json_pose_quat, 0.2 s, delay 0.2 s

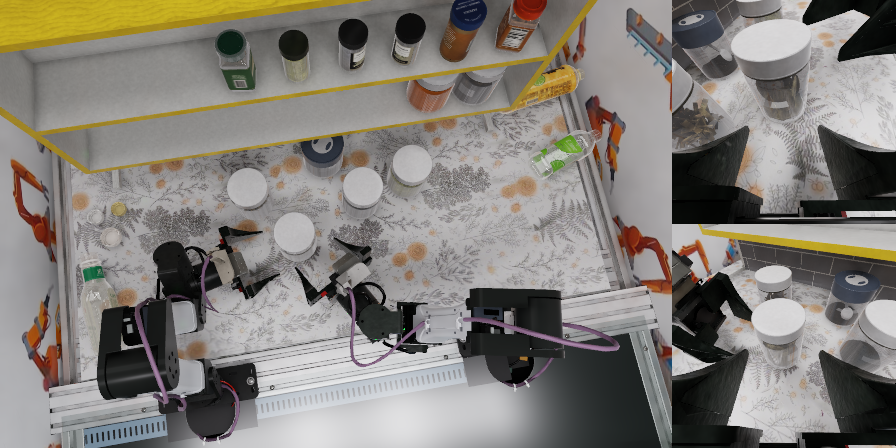R 205 42 111, 88 48 -5, 47 -88 -5, 91. L 241 148 41, 24 -96 -14, -97 -23 -9, 92. Camera 36 42 1130, 22 -4 -98, -18 -98 0
{"right": {"position": [0.205, 0.042, 0.111], "rotation": [0.186, -0.708, -0.161, -0.662], "gripper": 0.091}, "left": {"position": [0.241, 0.148, 0.041], "rotation": [0.381, 0.572, -0.492, 0.535], "gripper": 0.092}}

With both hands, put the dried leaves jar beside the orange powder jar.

{"right": {"position": [0.201, 0.045, 0.104], "rotation": [0.209, -0.712, -0.164, -0.650]}, "left": {"position": [0.244, 0.146, 0.047], "rotation": [0.375, 0.554, -0.505, 0.545], "gripper": 0.091}}
